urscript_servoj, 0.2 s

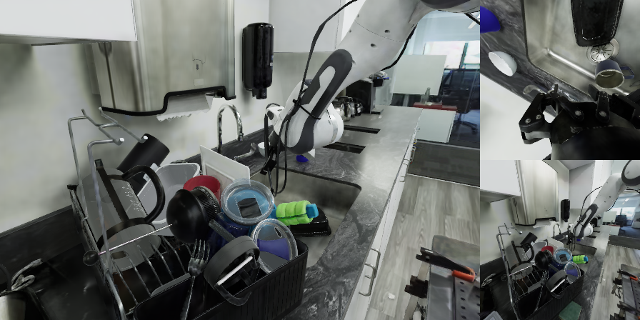R joints -14 39 -3 -114 2 186 -44, 699 -225 233, 52 -19 -83, -30 87 -39, 75. Camera 248 568 586, 54 -77 -35, -82 -58 0
servoj([-0.2494, 0.6731, -0.0542, -1.9915, 0.0420, 3.2447, -0.7721])
rq_move(38)

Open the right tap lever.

servoj([-0.4208, 0.7237, 0.0388, -1.7687, -0.1355, 3.1097, -1.0165])
rq_move(35)
